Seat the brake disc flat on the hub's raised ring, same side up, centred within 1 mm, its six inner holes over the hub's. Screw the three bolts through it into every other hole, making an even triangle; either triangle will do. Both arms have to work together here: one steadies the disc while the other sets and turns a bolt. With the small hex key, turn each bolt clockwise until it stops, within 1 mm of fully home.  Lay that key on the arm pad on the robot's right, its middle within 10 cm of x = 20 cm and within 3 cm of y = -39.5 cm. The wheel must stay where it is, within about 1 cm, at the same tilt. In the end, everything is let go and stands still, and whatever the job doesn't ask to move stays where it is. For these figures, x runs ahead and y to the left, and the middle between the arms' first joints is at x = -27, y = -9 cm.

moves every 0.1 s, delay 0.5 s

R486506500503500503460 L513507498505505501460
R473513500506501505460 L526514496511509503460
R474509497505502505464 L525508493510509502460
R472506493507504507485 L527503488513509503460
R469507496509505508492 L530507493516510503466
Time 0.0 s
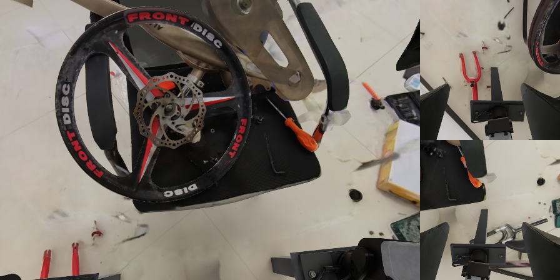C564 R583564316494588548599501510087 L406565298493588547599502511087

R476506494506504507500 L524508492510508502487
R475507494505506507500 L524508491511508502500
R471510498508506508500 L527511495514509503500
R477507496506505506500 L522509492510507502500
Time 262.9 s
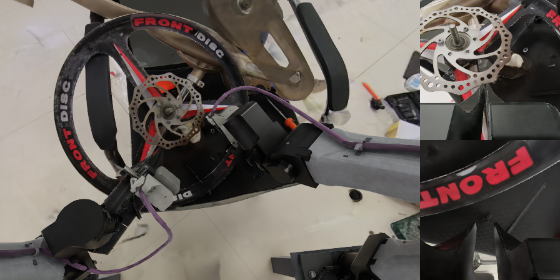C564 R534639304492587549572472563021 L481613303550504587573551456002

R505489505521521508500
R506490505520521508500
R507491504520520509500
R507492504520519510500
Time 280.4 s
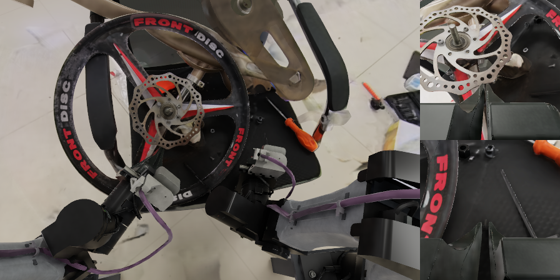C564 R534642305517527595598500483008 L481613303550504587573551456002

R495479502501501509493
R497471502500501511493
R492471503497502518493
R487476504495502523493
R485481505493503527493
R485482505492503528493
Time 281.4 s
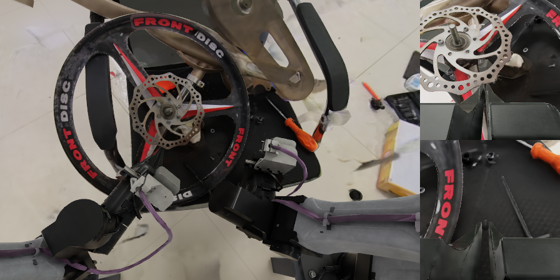C564 R533634304514536592598510482008 L481613303550504587573551456002

R481480503490503527493
R481479503490503528493
R478477504490504528493
R478477504490504527493
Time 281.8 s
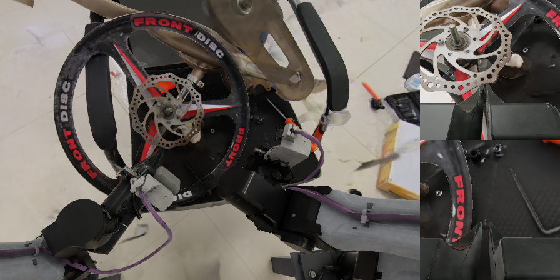C564 R531630304507548588592530477008 L481613303550504587573551456002

R476475505490504527493
R475474505490504527493
R474472505489505526493
R473471505489505526493
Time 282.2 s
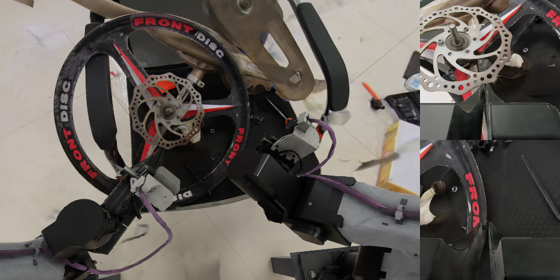C564 R528627304498559581583546469008 L481613303550504587573551456002

R471470506489506526493
R471472505488506525493
R468472506487506524493
R465473507486506523493
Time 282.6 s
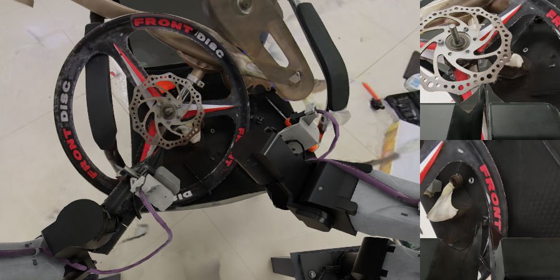C564 R522623304489567573571557459008 L481613303550504587573551456002

R461472507487505522493
R458471506488505521493
R464474505490504517493
R466475505490504516493
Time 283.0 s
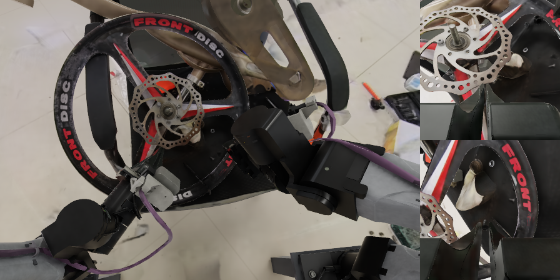C564 R514616305478573565555564447008 L481613303550504587573551456002

R468476505491504514493
R470477505492504513493
R478481503495502510493
R481487504496502509493
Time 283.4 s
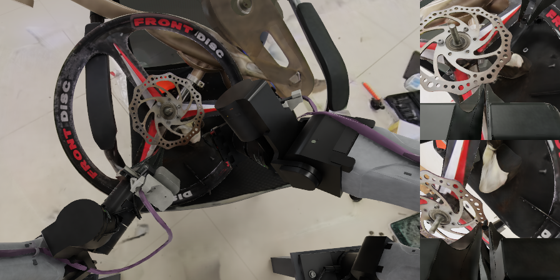C564 R502610307469576557541565436008 L481613303550504587573551456002

R484492506497501507493
R484494507498501506493
R486493507499501506493
R488492507500501506493
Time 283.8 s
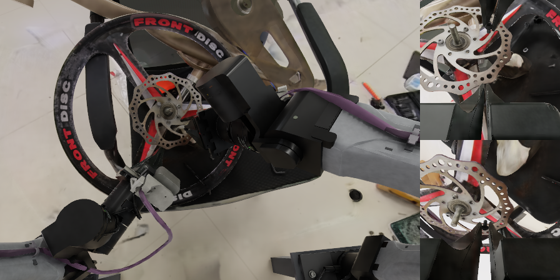C564 R495605309464578552532562429008 L481613303550504587573551456002

R489493507501500506493
R491495508501500505493
R492497507501500504493
R494496506501500504493
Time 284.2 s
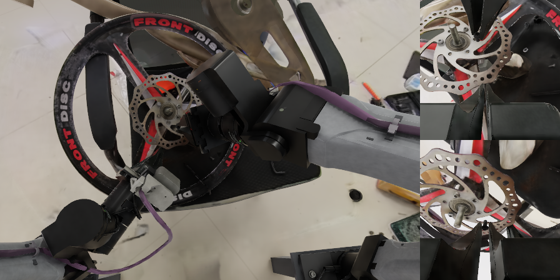C564 R491607310463579549529560426008 L481613303550504587573551456002

R495493505501499504493
R496492504501499503493
R496492503501499503493
R496492503501500503493
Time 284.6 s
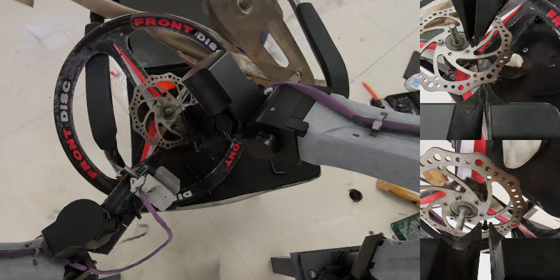C564 R489608311462578549528561425008 L481613303550504587573551456002

R496492503501500503493
R496492503501500503493
R497493503
R499495502
